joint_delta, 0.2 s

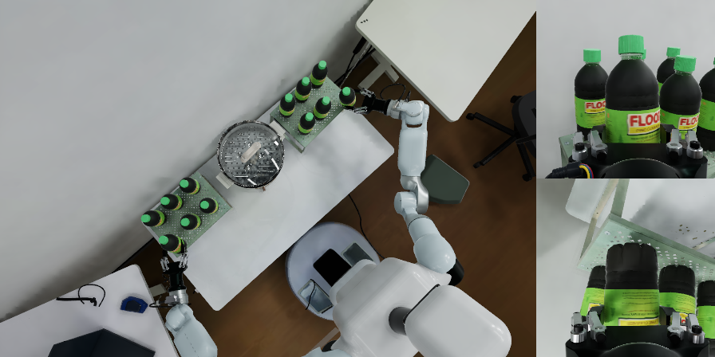R joints -36 61 68 67 157 11 76, 620 -517 249, 83 36 -43, -46 87 -16, 65. L joints -34 -28 118 -63 -115 -33 40, 648 438 259, 83 -51 -24, -51 -86 6, 65. Camera 461 86 1594, 9 -8 -99, -67 -74 0

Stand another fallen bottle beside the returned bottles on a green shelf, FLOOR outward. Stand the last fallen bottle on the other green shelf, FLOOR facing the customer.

R546548556444506472481460 L633455420595411400571459
